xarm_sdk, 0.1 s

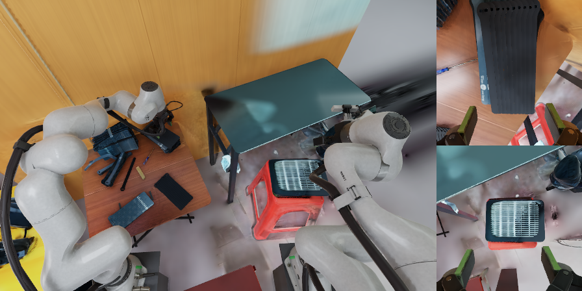R 347 -446 389, 47 2 -88, -1 -100 -2, 91. L 653 243 127, 9 3 -100, 77 -63 5, 91. Camera -152 -7 1140, 57 -3 -82, -6 -100 -1
right.set_servo_cartesian([346.5, -446.5, 389.1, -178.6, -27.8, -1.0])
right.set_gripper_position(850)
left.set_servo_cartesian([653.3, 243.3, 127.2, 176.9, -4.5, 51.1])
left.set_gripper_position(850)

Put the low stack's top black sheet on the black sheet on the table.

left.set_servo_cartesian([666.5, 258.8, 109.4, 177.3, -5.2, 51.3])
